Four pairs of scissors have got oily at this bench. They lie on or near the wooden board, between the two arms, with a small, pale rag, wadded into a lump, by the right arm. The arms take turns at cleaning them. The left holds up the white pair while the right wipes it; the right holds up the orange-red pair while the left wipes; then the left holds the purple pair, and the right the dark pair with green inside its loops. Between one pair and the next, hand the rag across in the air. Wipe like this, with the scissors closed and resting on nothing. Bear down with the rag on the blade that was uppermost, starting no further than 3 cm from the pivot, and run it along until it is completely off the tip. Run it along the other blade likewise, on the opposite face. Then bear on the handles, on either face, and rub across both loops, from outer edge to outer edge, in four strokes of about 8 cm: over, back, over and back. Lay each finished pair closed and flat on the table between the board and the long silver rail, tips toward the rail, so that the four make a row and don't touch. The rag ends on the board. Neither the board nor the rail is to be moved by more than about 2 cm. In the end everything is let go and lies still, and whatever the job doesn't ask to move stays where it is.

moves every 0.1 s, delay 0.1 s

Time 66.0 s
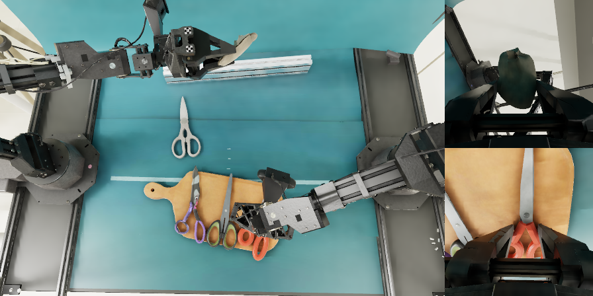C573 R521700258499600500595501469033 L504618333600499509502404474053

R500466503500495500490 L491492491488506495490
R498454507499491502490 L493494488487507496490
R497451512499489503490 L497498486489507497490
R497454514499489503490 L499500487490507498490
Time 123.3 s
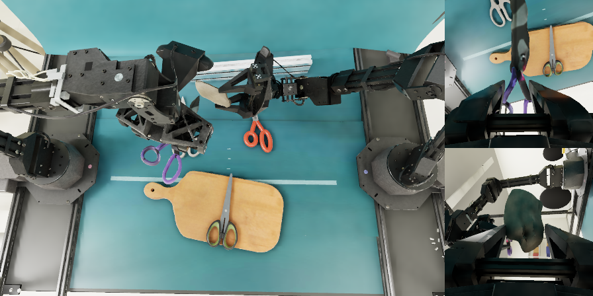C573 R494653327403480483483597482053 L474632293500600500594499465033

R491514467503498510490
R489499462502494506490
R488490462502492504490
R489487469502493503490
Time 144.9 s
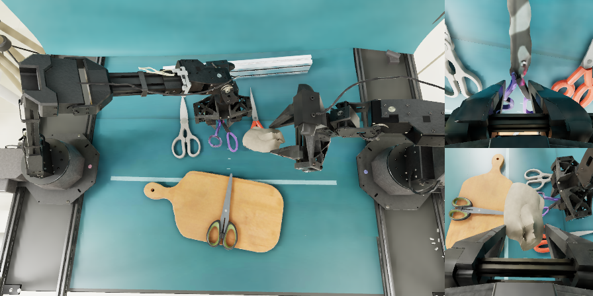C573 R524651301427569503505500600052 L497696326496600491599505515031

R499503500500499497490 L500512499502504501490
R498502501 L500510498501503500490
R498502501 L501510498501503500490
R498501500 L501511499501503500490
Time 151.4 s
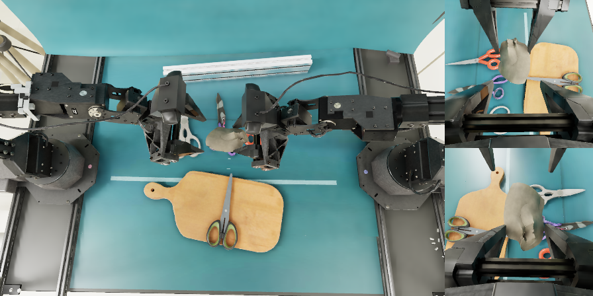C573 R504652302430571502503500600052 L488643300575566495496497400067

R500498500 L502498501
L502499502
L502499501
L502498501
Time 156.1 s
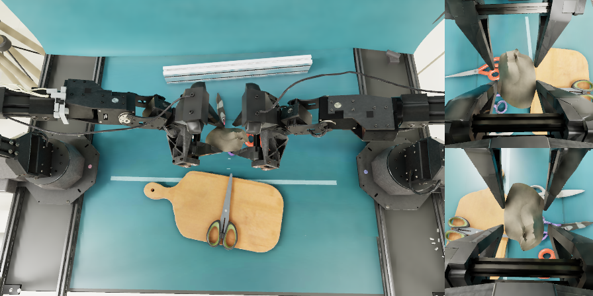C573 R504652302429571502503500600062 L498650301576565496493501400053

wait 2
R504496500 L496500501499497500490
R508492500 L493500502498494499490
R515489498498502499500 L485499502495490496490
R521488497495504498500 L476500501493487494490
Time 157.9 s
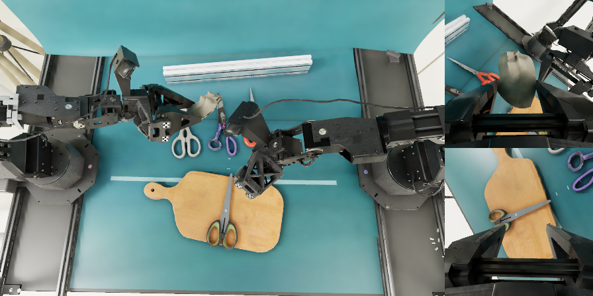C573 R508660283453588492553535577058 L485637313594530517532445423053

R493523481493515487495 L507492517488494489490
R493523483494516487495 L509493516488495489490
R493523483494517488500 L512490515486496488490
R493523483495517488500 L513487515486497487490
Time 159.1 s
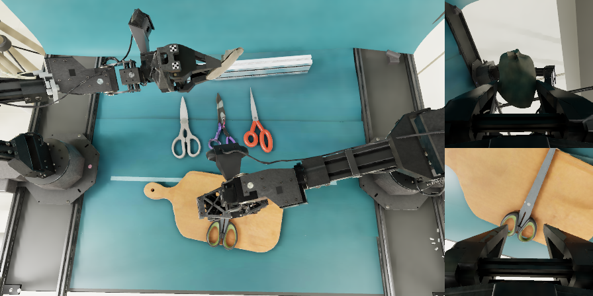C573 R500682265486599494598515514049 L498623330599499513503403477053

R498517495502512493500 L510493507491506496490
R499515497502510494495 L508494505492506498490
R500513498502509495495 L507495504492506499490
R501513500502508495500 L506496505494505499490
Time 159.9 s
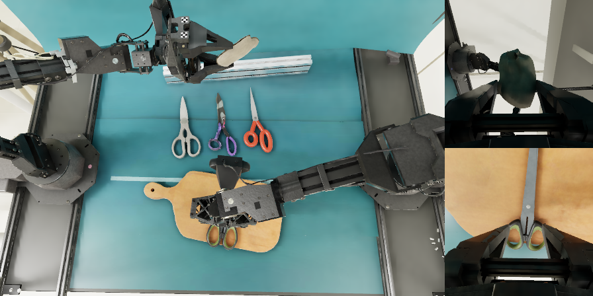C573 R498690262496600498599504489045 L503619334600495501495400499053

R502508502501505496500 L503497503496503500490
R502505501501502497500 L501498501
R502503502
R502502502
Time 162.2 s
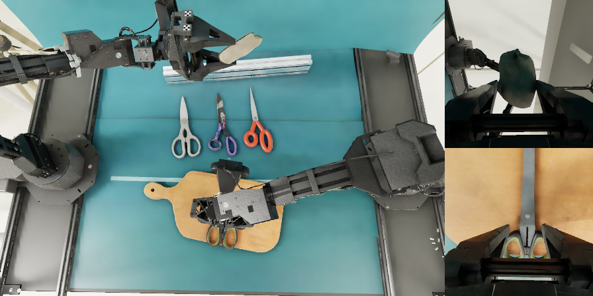C573 R498698262499600499599501484045 L504618334600495497495400504053

R504510501
R504511501
R504510501
R500500500500500500500
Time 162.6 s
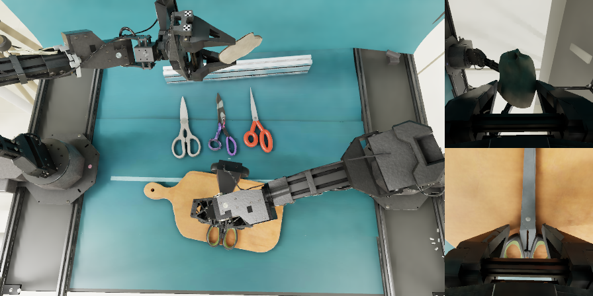C573 R498699262499600499599501484045 L504618334600495497495400504053

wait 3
R500501500500500500483
R500503500500500500483
R500502500500500500462
R500502500500500500470
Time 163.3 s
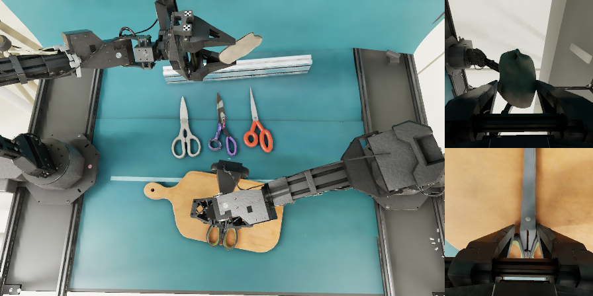C573 R498700262499600499599501483025 L504618334600495497495400504053

R501502500500500500480
R500502500500500500480
R500502500500500500480
R500498500 L500499498499501499490
R500493500 L500498495497502499490
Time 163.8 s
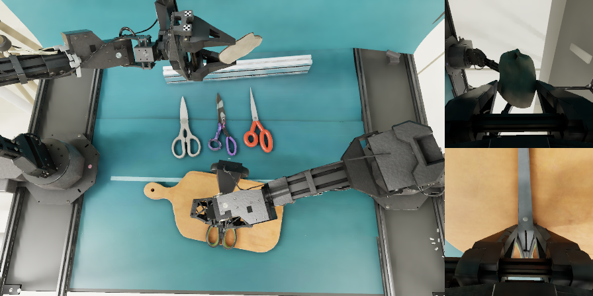C573 R498700262499600499599501483021 L504618334600495497495400504053

R501478502500498500490 L502499490494505499490
R502464503500496501490 L503499485492507499490
R503453507500493502490 L503500484492507499490
R504446511499491503490 L505502484493507500490
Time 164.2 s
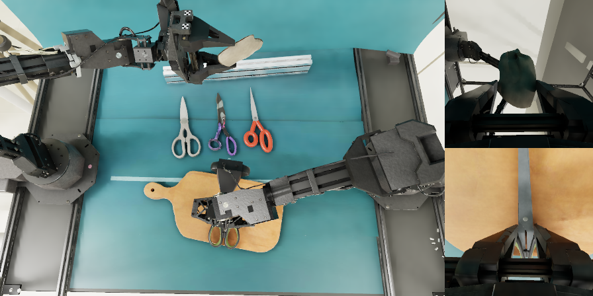C573 R499695263501600500599499486021 L504617332599493493494401512053

R505448515499491503490 L505502484493507500490
R508451518499491502490 L506503485494507500490
R511453519500491501490 L506502485494507500490
R513454520500492501490 L506502485494507500490
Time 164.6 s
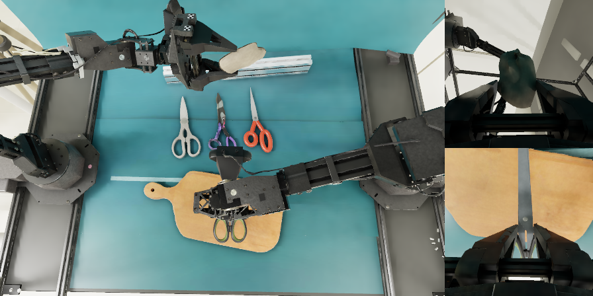C573 R502681267501600500600499497021 L505617328599491487494402520053

R510467514500495501490 L505502488496505500490
R511468516499495501490 L505502488496505501490
R514467519499493500490 L505503488494506501490
R518462523499493500490 L506503486494507501490
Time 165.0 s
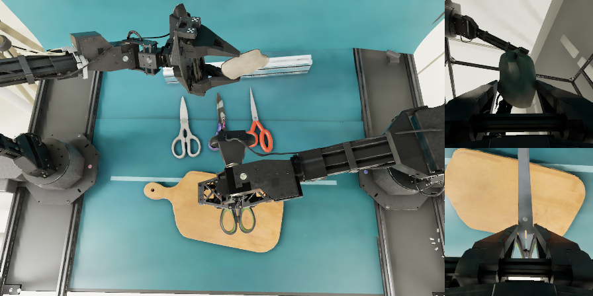C573 R505671272501600500600499505021 L506617325598491482496404527053

R513472516500495500490 L505503489496505500490
R514473517500496500490 L504502489496505501490
R516470518500494501490 L505503488494506501490
R519463523499493501490 L506503486494507501490
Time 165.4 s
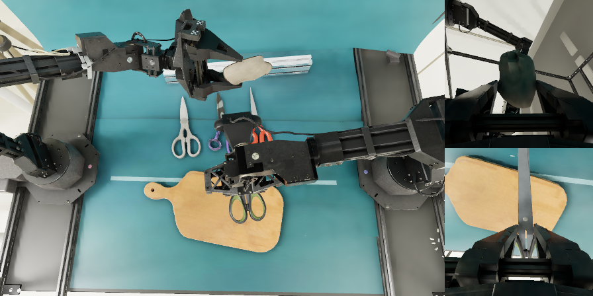C573 R510662278502600500599498512021 L507617322597490477498406533053

R514474518499496501490 L505503488496505501490
R514475518500496500490 L505503489496505501490
R516472519500495500490 L505502488495505501490
R520466522499493501490 L506503487494506501490
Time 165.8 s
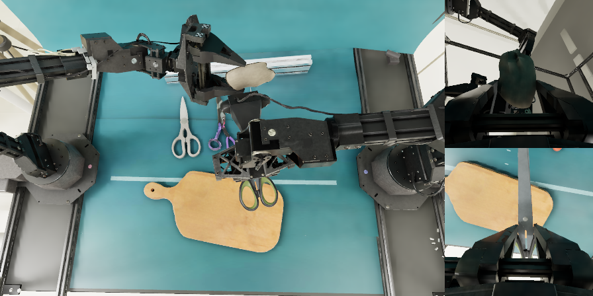C573 R515654284503600500598497518021 L509618320595490472501408538053

R513473518499496502490 L505502488496505501490
R512472517500496502490 L505502488496505501490
R512470516500495502490 L505503487496506501490
R513467517500495503490 L506504486495506501490
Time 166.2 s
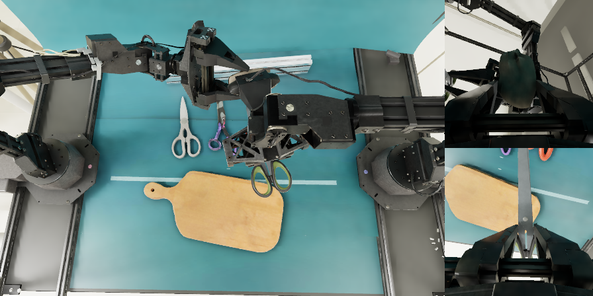C573 R520646290503600500597497524021 L510618317594489468504410543053

R511473516500497503490 L505503487496505501490
R508477512500497503490 L506502484497505501490
R506481508500497503490 L507503482498505500490
R505483506500497503490 L507503481499505500490
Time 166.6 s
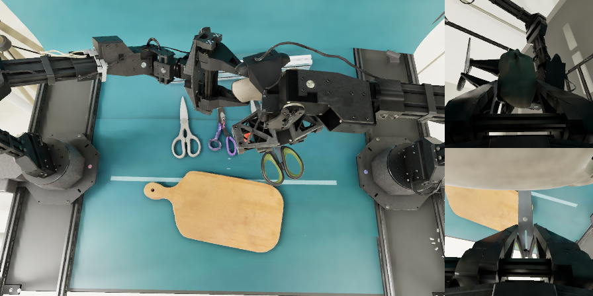C573 R523638295502600500596498527021 L511619313592488463507412546053

R505485506500498503490 L506502483499504500490
R504487506500498502490 L505501487499503500490
R502490504 L504502488499503500490
R501492502 L504501488499503500490
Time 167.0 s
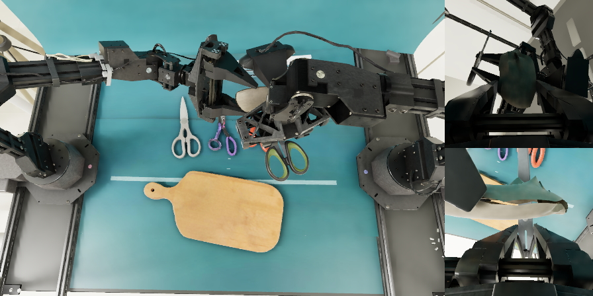C573 R524635296501600500596499529021 L513619309591488459509412546053

R501494502 L504502488
R501494501 L504501488499503500490
R501494501 L503501492
R500494501 L502501495
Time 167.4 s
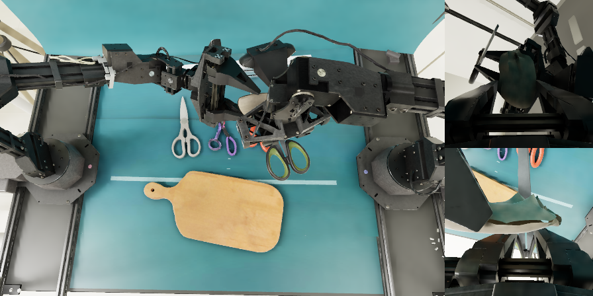C573 R525635296501600500596499529021 L514620306590488457510412547053

R500496501 L501501496
R501498501 L501501496
L501501496
L501501496
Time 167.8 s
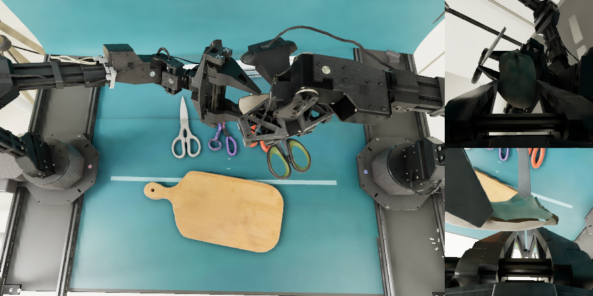C573 R525634297500600500595500530021 L514620306589488457511412547053

L501500497
L501500498
hold
hold
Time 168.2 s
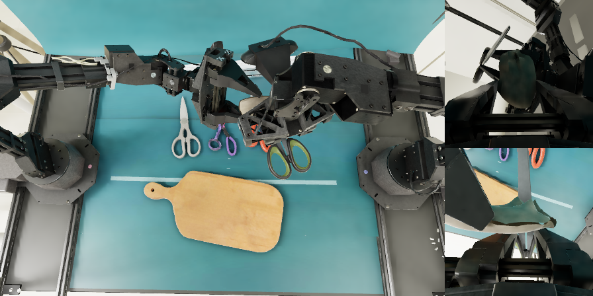C573 R525634297500600500595500530021 L514620305589488456511412547053

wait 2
L500502498
L500505496
L500505495
L499508495
L499511496
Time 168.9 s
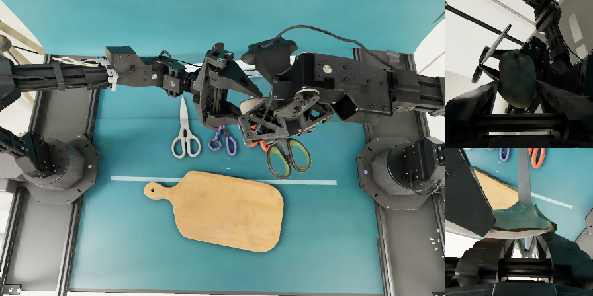C573 R525634297500600500595500530021 L515620304589487456510412547053

L499511497
L499511498
L498512498
L498514498
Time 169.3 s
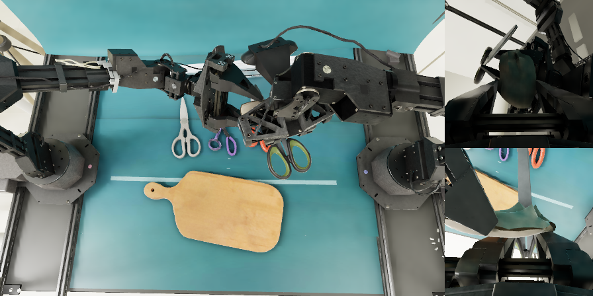C573 R525634297500600500595500530021 L515621304589487456510412547053

L498515499
L498515498
L498515498
L498513499
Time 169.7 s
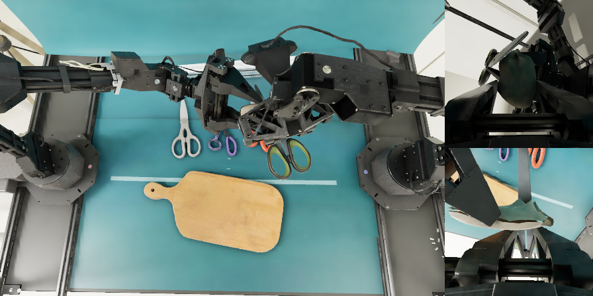C573 R525634297500600500595500530021 L515624304589486456510412547053

L498511499
L500500500500500500490
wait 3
L498504501501500501490
L497507502502500502490
L494510507504498503490
L491512513505497504490
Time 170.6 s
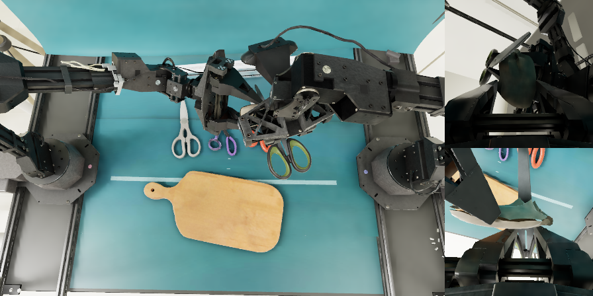C573 R525634297500600500595500530021 L515624304589486456509412547053

L488514521506495504490
L487516526506494504490
R499499498 L487518530506493504490
R499499497 L487522530505492504490
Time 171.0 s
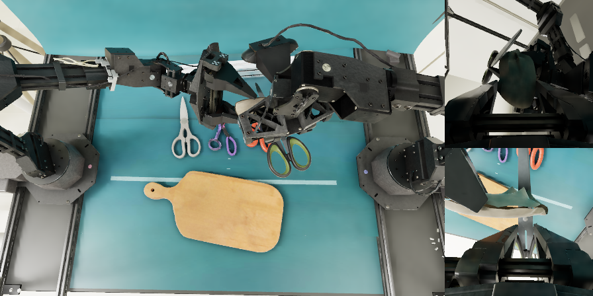C573 R525634298500600500596500529021 L513624307590488458509410543053

R499499497 L488523530505492504490
R499499498 L488521527505493504490
R499499498 L488520525505494504490
L488522523505494504490
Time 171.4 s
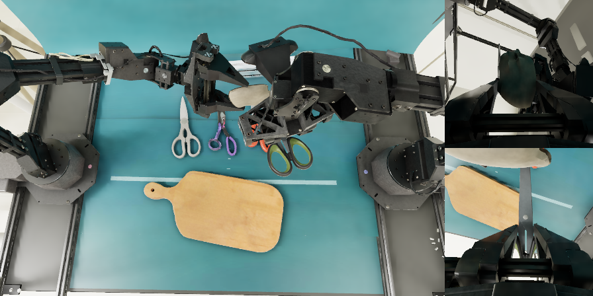C573 R525634297500600500595500530021 L510629317593493465508408538053

L489522521505495503490
L489524520504495503490
L490525520503495503490
L490525520502495503490
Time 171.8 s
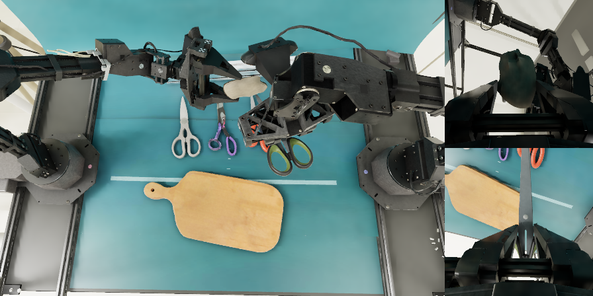C573 R525634297500600500595500530021 L507635324595497470507406534053

L491521518502495501490
L491521518501494499490
L494526509503495494490
L497530501504495490490
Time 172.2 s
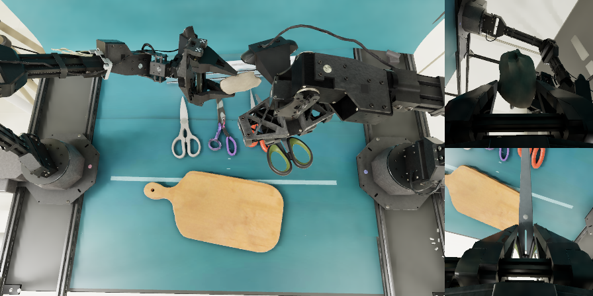C573 R525633297500600500595500530021 L505641330597496476504405531053

L499536494505494486490
L501538489506494484490
L503535482506495485490
L503530480506496485490
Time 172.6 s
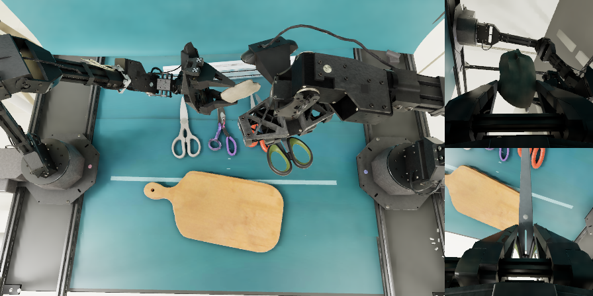C573 R525633297500600500595500530021 L506651328596481481485404522053

L506515472504501490490
L508500465502505493490
L507494471501505496490
L508490470502506497490
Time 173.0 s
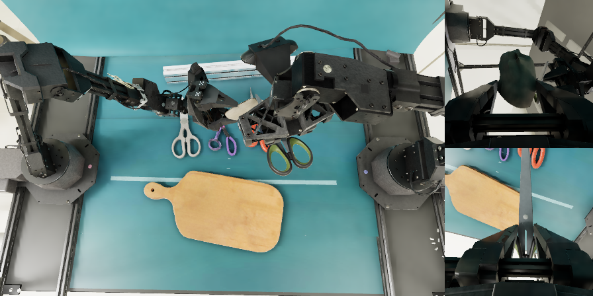C573 R525633297500600500595500530021 L509656319593470479474405519053

L510487468502507497490
L510485471502506497490
L509484471502507497490
L507483476502506497490
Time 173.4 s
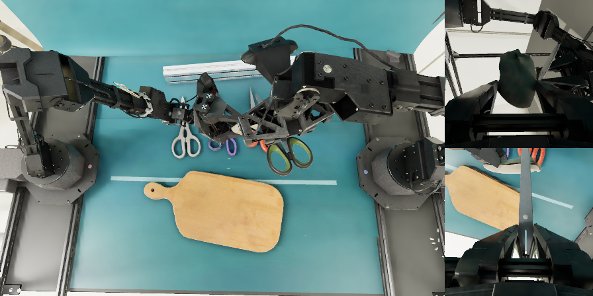C573 R525633297500600500595500530021 L513654309591468472473406520053

L506483479502505497490
L504483481501504497490
L503485484501503497490
L501487489501502497490
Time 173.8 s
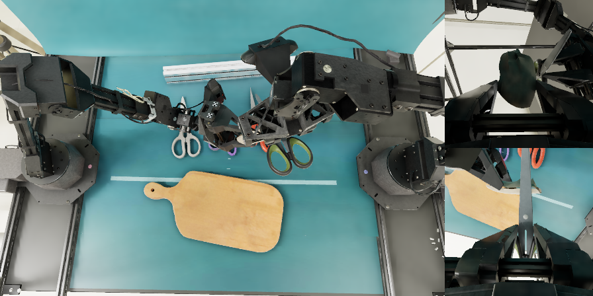C573 R525633297500600500595500530021 L515651302588467467473406521053

L501487492501502497490
L500487493501502497490
L500487492501502498490
L500488491502502498490
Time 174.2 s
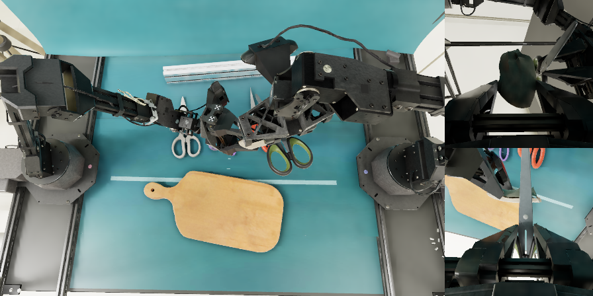C573 R525633297500600500595500530021 L516650299587466465472406522053

L500487490502502498490
L500488492501502497490
L499489495501501497490
L498490497
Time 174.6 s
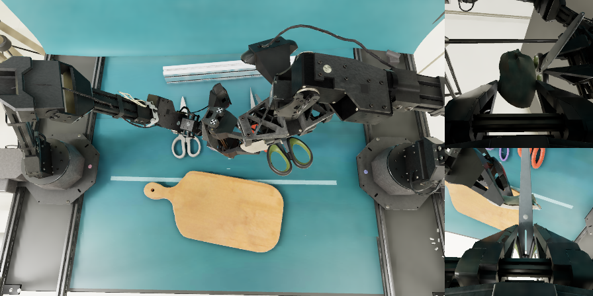C573 R525634297500600500595500530021 L517649297587466463472406522053

L498491498
L498492498
L498491498
L498492499
L498494499
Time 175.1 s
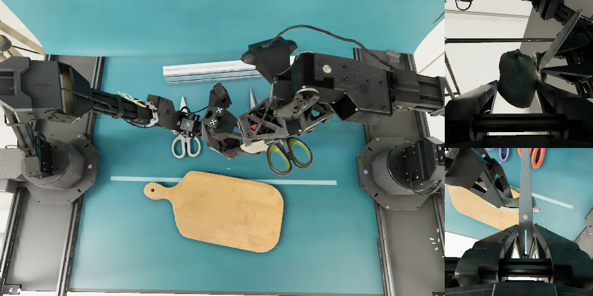C573 R525634297500600500595500530021 L517647297586465463471407522053

L499498499
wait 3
L499498501
L499495502
L499493503
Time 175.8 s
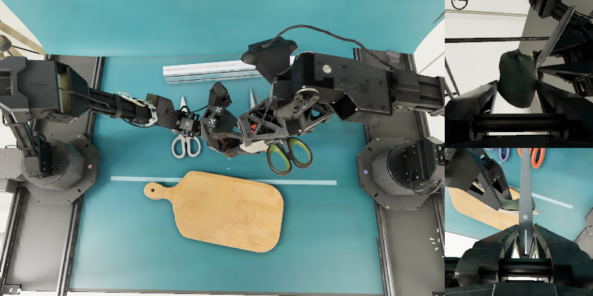C573 R525634297500600500595500530021 L517646296586464463470407521053

L500494504
L500494505
L500493506
L499493508
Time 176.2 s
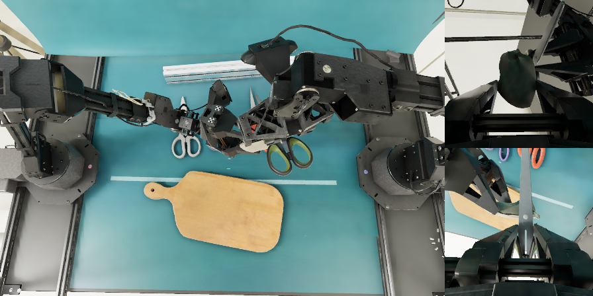C573 R525634297500600500595500530021 L516643296585464462470407521053

L499493508
L500493509
L500493509
L500493509
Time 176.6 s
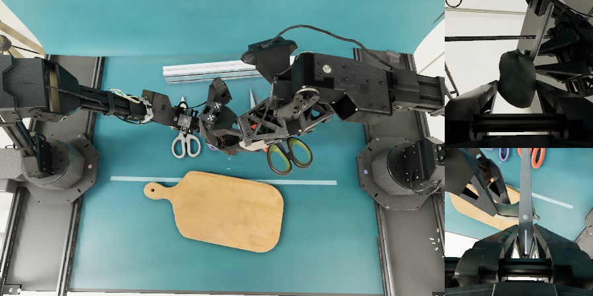C573 R525634297500600500595500530021 L516641296585465461471407521053

L500500500500500500490
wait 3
L499499508499498500490
L499498515498497500490
L496499522498496500490
L493500530498494501490
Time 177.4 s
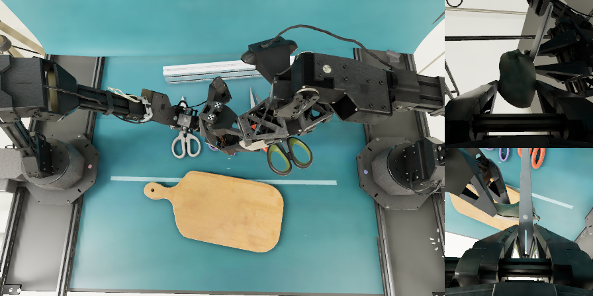C573 R525634297500600500595500530021 L516641296585465461472406521053

L491500536498493502490
L489499538498492502490
L489495537498492501490
L489494537498492501490
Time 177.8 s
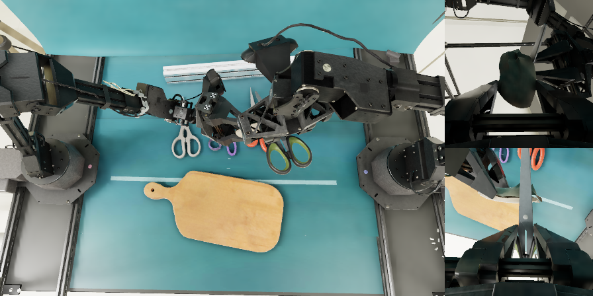C573 R525634298500600501596500529021 L514643304588467466473406520053

L489493536498493501490
L488494534498493501490
L489494531498494502490
L490494529498495503490
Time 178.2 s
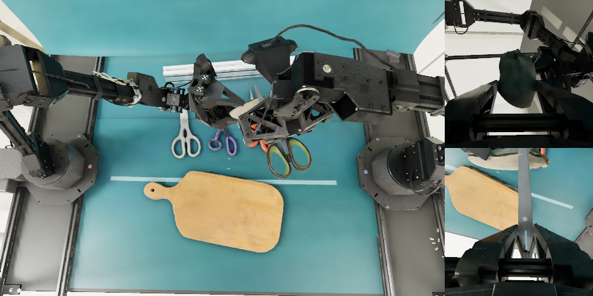C573 R525634297500600500595500530021 L511640315590467473471406519053

L490493528499495503490
L490492528499495502490
L490494528498495502490
L490496526498495503490
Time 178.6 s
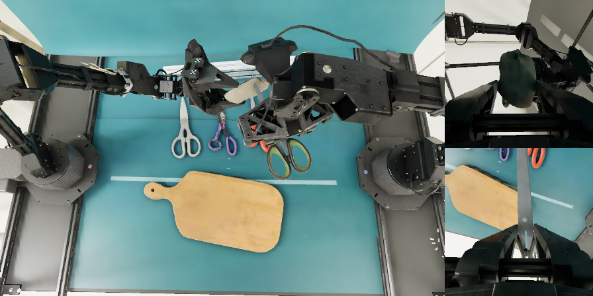C573 R525634297500600500595500530021 L508636323592468478471406518053

L492500525498495504490
L492502523498495503490
R500501501498503500490 L491505515498497503490
R500502500496506499490 L489505509498498504490
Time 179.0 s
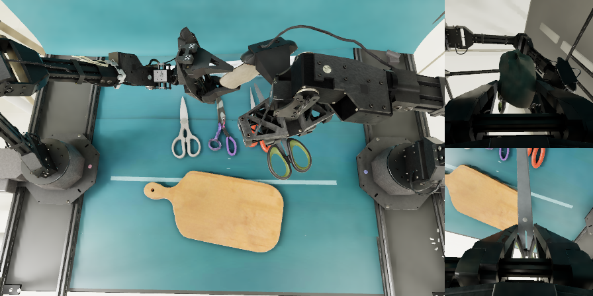C573 R525634297500600499595500530021 L505635331593469482472406517053

R500504499492512498490 L484505504498500505490
R501506499488516496490 L479505503498500506490
R501507500486518494490 L476505503498499506490
R501507499486518493490 L475506502498499506490
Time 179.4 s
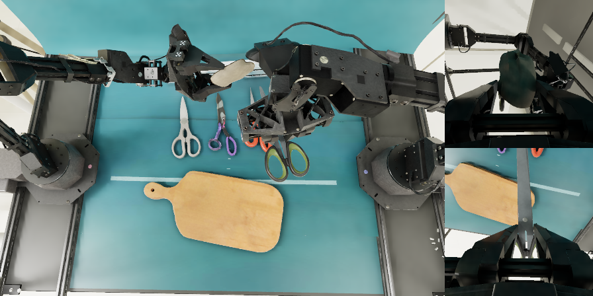C573 R525634295501599489599501517021 L500634331594472482475405517053

R501507498486518493490 L475506500498499506490
R501507498486518492490 L475506498498499506490
R501507497485518491490 L475505496498500506490
R502508497485518490490 L476505495498500505490
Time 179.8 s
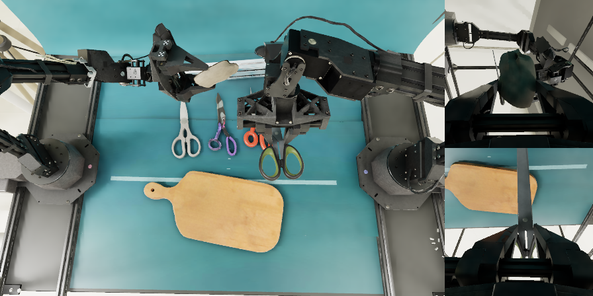C573 R525636295504596473600494496021 L491633330595476482479404517053

R502508497485517489490 L478505492498501505490
R503508497485516489490 L480504490498501505490
R503508497485516488490 L484504486499503505490
R502507498485516488490 L488503484500504504490
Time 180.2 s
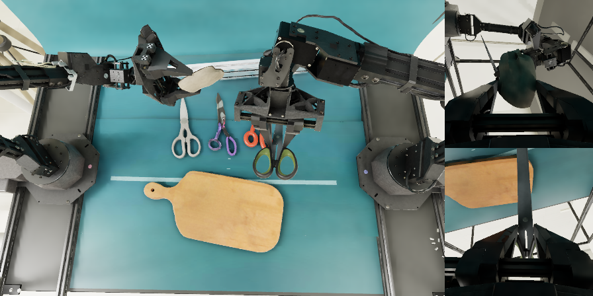C573 R525637293507590458596483480021 L485632326596479480482403516053

R502507497484515487490 L493504483500505504490
R502506496484515486490 L497503482499506504490
R503506497484514485490 L502504481499507504490
R503506497484514485490 L506505480500508504490
